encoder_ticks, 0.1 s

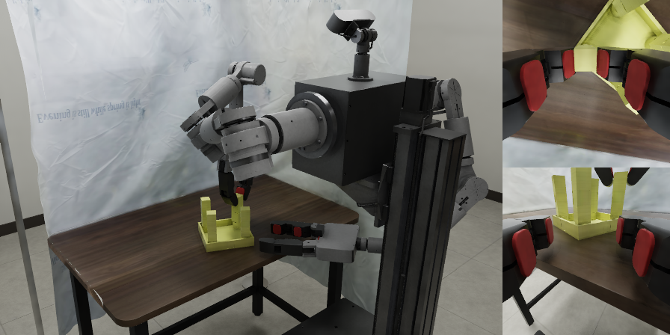R joints 70 -93 -141 -56 23 -49 -33, 244 97 39, 85 52 -7, 52 -85 -1, 106. L joints -155 -108 153 -72 -54 112 88, 414 100 112, 0 1 -100, -21 98 1, 31. Camera -774 1028 784, 72 -60 -34, -64 -77 0
2840,985,445,1416,2313,1494,1673,106,282,821,3787,1227,1433,3326,3054,31

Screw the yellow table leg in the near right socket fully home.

2840,985,445,1416,2313,1494,1673,106,265,836,3811,1231,1402,3302,3430,34
